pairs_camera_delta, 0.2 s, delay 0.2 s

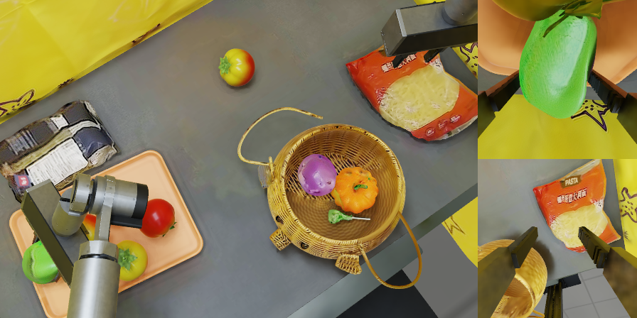R 293 -168 1008, -5 21 98, 98 -18 9, 49. L -339 179 1063, -40 43 81, 56 81 -16, 71. Camera 1116, 0 -25 -97

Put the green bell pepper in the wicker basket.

R: position x=+0 y=+0 z=+0 grip=+1 | L: position x=+0 y=-4 z=-15 grip=-26
